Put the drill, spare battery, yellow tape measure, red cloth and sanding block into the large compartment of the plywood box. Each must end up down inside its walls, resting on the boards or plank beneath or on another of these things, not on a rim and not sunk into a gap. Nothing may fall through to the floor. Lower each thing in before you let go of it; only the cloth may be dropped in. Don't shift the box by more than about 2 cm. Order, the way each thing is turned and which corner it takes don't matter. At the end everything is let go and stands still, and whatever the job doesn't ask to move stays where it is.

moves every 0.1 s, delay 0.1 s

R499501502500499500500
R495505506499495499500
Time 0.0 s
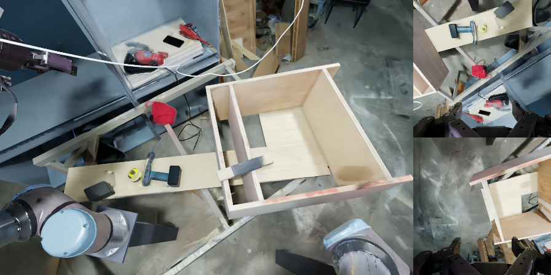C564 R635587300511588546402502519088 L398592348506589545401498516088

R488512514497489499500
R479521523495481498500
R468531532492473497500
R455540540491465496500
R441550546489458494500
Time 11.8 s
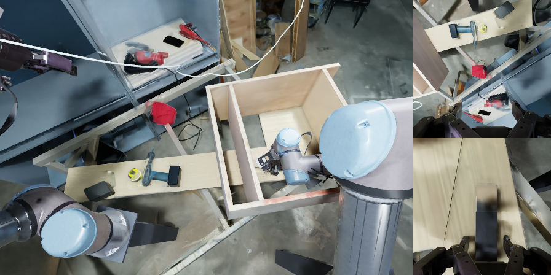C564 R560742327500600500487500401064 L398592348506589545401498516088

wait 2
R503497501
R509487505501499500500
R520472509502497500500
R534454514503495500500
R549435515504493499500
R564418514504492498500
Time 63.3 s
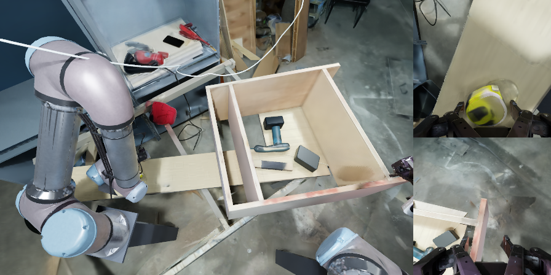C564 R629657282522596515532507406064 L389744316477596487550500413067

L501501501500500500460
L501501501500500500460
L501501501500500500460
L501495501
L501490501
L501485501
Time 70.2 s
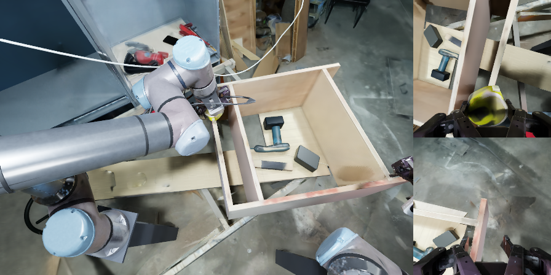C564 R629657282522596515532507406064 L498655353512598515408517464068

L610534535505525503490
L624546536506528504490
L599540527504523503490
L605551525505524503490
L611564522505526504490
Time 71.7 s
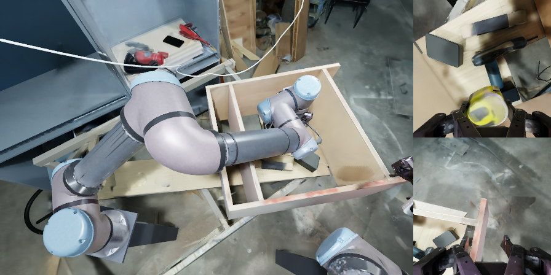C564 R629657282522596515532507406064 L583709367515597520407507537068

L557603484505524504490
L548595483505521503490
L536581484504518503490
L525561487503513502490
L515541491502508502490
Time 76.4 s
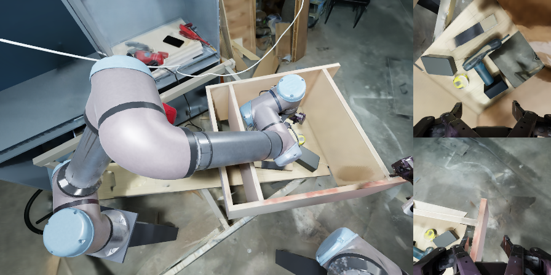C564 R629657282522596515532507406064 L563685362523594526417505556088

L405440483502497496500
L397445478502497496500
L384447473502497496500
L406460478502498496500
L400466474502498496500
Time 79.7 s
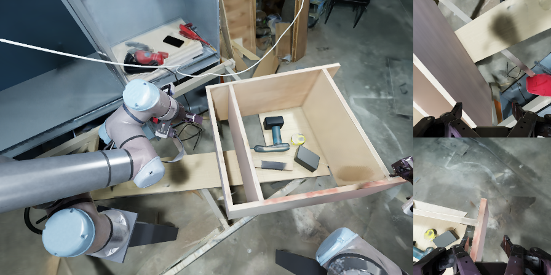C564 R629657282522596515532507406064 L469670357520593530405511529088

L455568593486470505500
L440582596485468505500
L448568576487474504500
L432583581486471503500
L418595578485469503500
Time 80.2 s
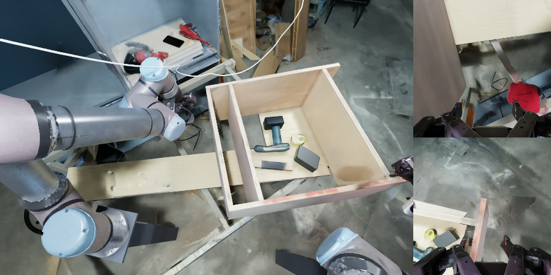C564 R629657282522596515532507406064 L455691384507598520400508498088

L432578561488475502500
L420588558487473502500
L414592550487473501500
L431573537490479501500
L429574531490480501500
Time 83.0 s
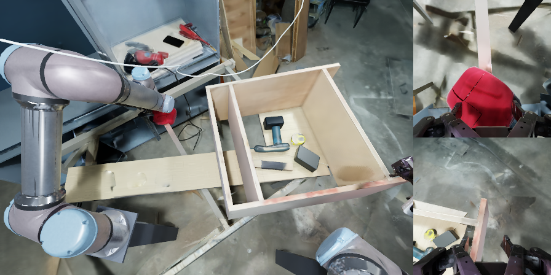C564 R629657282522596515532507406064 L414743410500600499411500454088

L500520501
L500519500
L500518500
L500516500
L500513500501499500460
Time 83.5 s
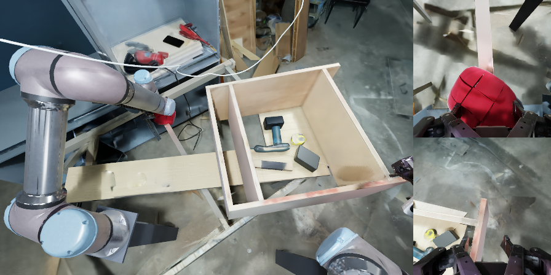C564 R629657282522596515532507406064 L414748410500600499411500454088

L500510500501499500460
L500507500501499500460
L499504500
L500503499500500500460
L500501499500500500460
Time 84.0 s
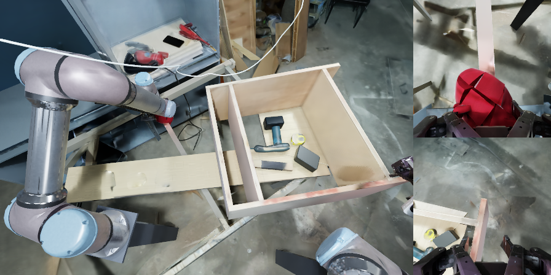C564 R629657282522596515532507406064 L413751411500600500412500453078

L500501499500501500460
L501500500500501500460
L501500500500501500460
hold
L501495500
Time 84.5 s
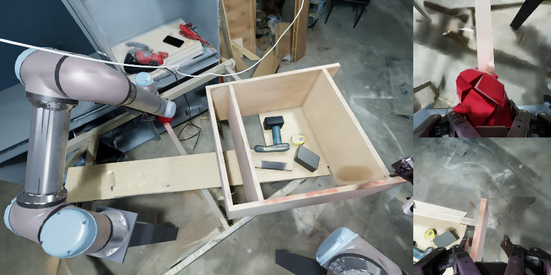C564 R629657282522596515532507406064 L413751411500600500412500453077

L501490500
L501484500
L501480500
L501477500
L500476500500500500460
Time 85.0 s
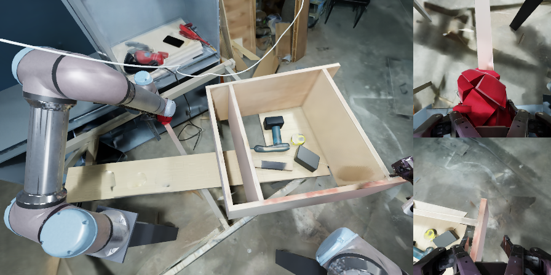C564 R629657282522596515532507406064 L414748410500600500411500454070

L500476500500500500460
L500476500500500500460
L499481500500500500460
L499487500500500500460
L499492500500500500460
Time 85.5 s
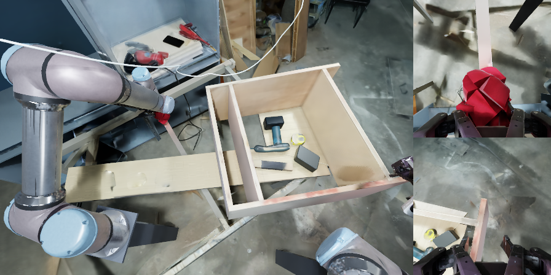C564 R629657282522596515532507406064 L414742411500600500411500454062

L499495500500500500460
L499497499500500500460
L499498499500500500460
L499499499500500500460
L499499499500500500460
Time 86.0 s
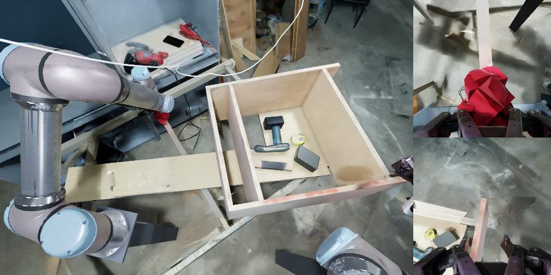C564 R629657282522596515532507406064 L414740411500600500411500454057

L499500499500500500460
hold
hold
hold
hold
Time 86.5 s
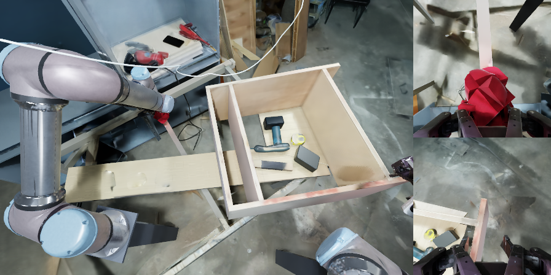C564 R629657282522596515532507406064 L414740411500600501411501454057

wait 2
L498500499
L498500499
L498500499
L498500499
L501497498
L510486496500501499490
L523468493502503498490
L539447488503506496490
L556425481505509494460
L569406470506511491460
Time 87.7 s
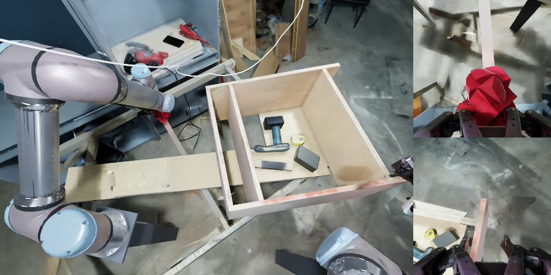C564 R629657282522596515532507406064 L420732409502600502410503456052

L579392457507513489460
L563413463506511491460
L566407451506512490490
L567402438507514489490
L553421447505511491490
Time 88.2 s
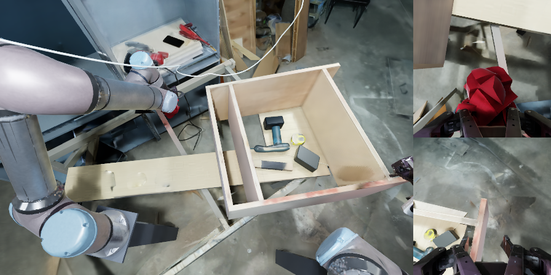C564 R629657282522596515532507406064 L441703397513599507406515468052

L556413432506513489490
L554410418506515488490
L542429432505512490490
L541425418505514489490
L537427408505515487490
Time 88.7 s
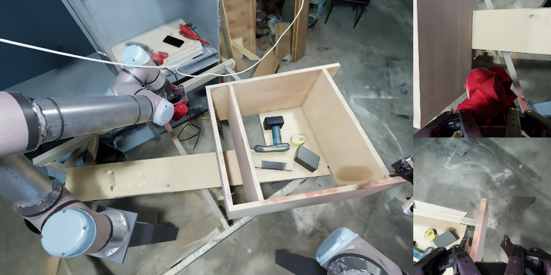C564 R629657282522596515532507406064 L456678376525596511405527482051

L534426395505517486490
L525443415504514488490
L519449412503515488490
L513456413503515488490
L508460410503515488490
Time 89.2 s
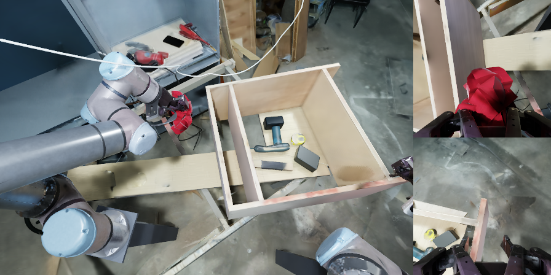C564 R629657282522596515532507406064 L464659349539592510408539498051

L504466413502515488490
L501473421502513489490
L499480435501511491490
L498487452501508493490
L498492470501506496490
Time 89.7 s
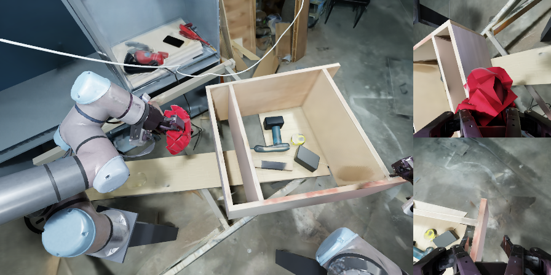C564 R629657282522596515532507406064 L465650325550586505414549511051

L499496483500504498490
L499498491
L500499495
L500500498
hold
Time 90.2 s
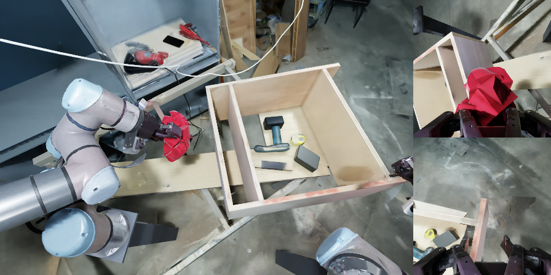C564 R629657282522596515532507406064 L465649321552586504415551514051

hold
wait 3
L502499502
L508497507
L517493514501500501490
L529487525502500502490
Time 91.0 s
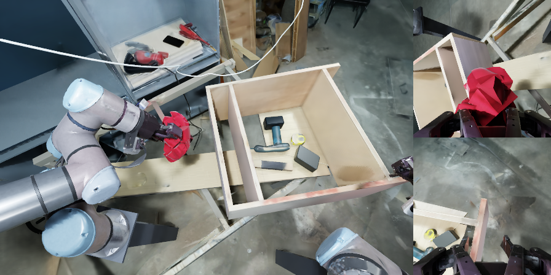C564 R629657282522596515532507406064 L466649322551586503415551514051

L542484535503501504490
L555482545504501505490
L568482554505502507490
L581484562505502508490
L594489568506502509490
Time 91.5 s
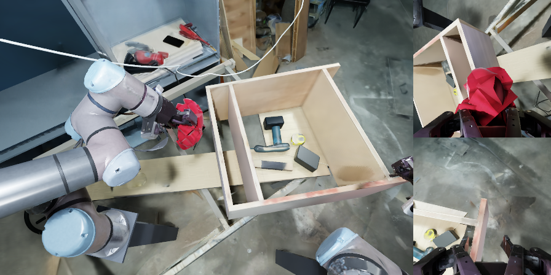C564 R629657282522596515532507406064 L481644334547588506413546517051

L605496573506503509490
L583499557505502507490
L590507558505503508490
L597516560506503508490
L611527564507503510490
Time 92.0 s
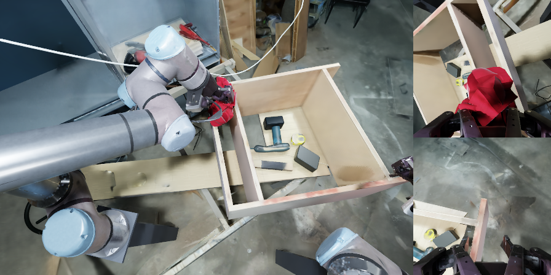C564 R629657282522596515532507406064 L508644352540591510410537522051

L590524551506503508490
L597534552506503508490
L601545550506504509490
L610558552507504510490
L588550540506503508490
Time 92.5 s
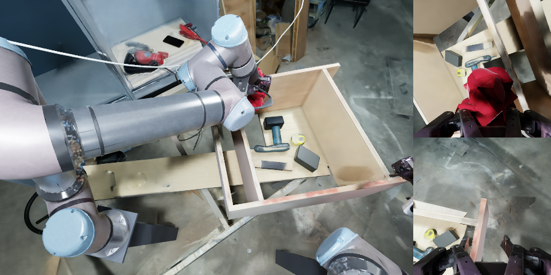C564 R629657282522596515532507406064 L539654369531594514408527527051

L590560538507503508490
L589569534507504508490
L593580532508504509490
L572566524506503507490
L570572520506504508490
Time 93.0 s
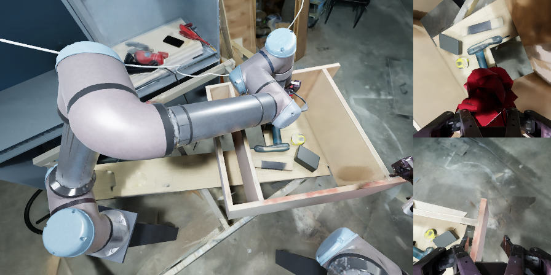C564 R629657282522596515532507406064 L566674380524595520407516532051

L565577516506504508490
L564583513506504508490
L561587510507504508490
L554585507507504507490
L545579504506503506490
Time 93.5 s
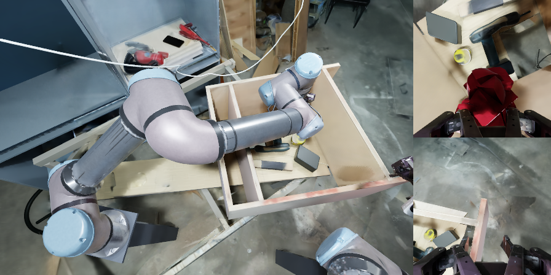C564 R629657282522596515532507406064 L585697384517595525407507537051

L536569502505503505490
L527556500504502504490
L518540500503502503490
L511525499502501502490
L506514500
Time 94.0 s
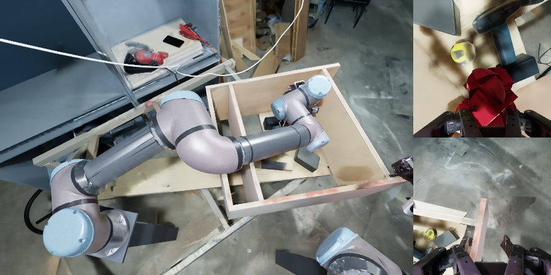C564 R629657282522596515532507406064 L594715384513595529408501539051

L504507500
L502503500
hold
hold
hold
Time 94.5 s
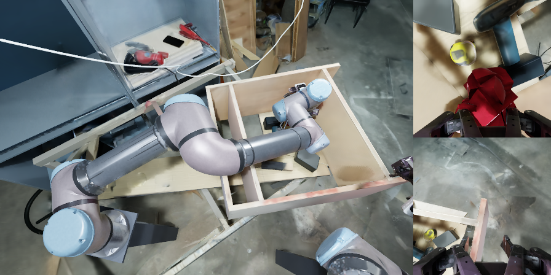C564 R629657282522596515532507406064 L595717384513595530408500539051

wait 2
L500499500500500500537
L500499500500500500537
L500499499500500500537
L500498499500500500537
L500498499500500500537
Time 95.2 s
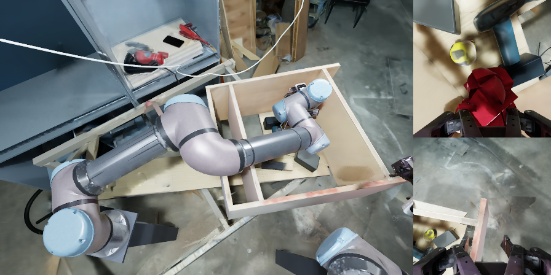C564 R629657282522596515532507406064 L595717384513595530408500539066

L500497499500500500522
L500497500500500500508
L500497500
hold
hold
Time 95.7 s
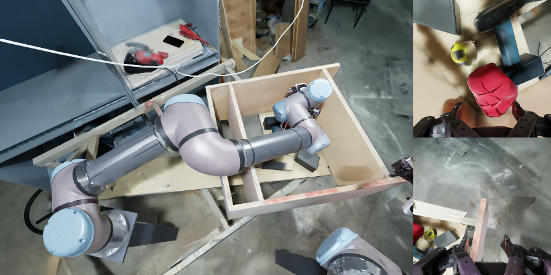C564 R629657282522596515532507406064 L595716384513595530408500539088

hold
hold
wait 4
L499485498499500500500
L497446492495500500500
L491396483490501501500
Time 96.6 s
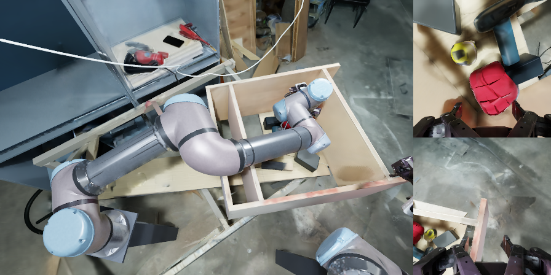C564 R629657282522596515532507406064 L595714384513595529408500539088

L482352473486501501500
L482372477488501501500
L476365472487500500500
L476389475489500500500
L481419481492500500500
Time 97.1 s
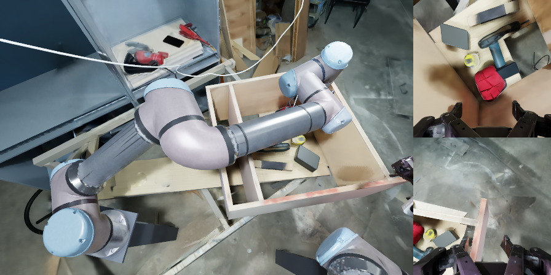C564 R629657282522596515532507406064 L590677377512598517408504540088

L487447488495500500500
L492471494
L496485497
L498493499
L500496500
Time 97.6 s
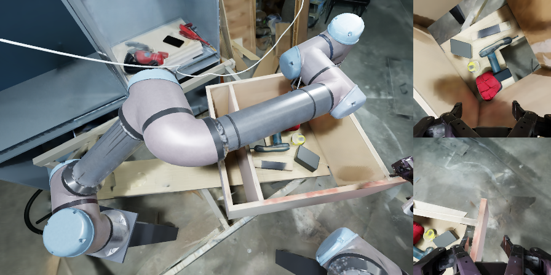C564 R629657282522596515532507406064 L587664374511599513408505540088

hold
hold
hold
hold
hold
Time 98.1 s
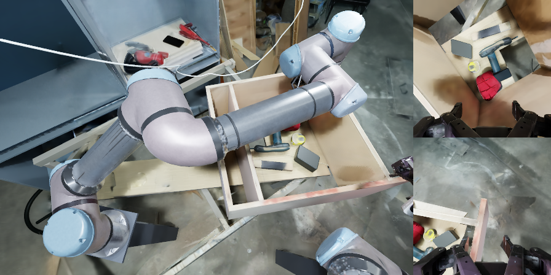C564 R629657282522596515532507406064 L587663374512598513408506540088

L500502500
L500503500
L500503500
L500502500
hold
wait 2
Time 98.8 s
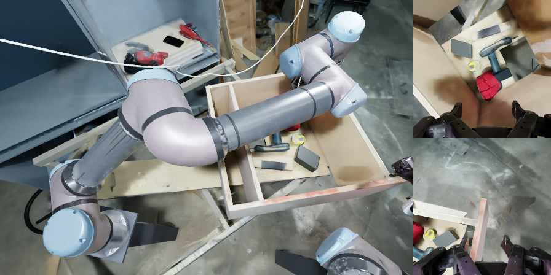C564 R629657282522596515532507406064 L587664374512598513408506540088

hold
hold
hold
hold
hold
